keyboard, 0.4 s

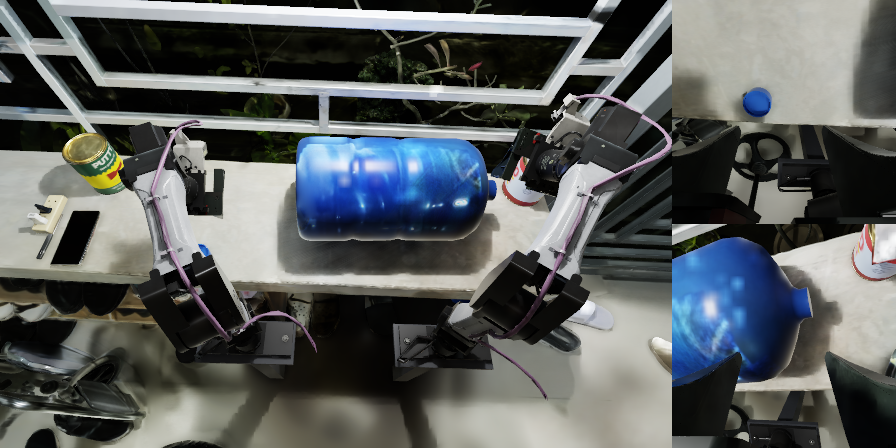R 396 603 458, -8 72 69, 95 26 -17, 87. L -297 685 411, -1 91 41, 100 0 1, 87. Camera 870, 1 87 49, 100 -2 0

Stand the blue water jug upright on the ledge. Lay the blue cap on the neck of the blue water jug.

R> d23 f17 w8 i6 e4 j7 L> a23 f49 s15 k1
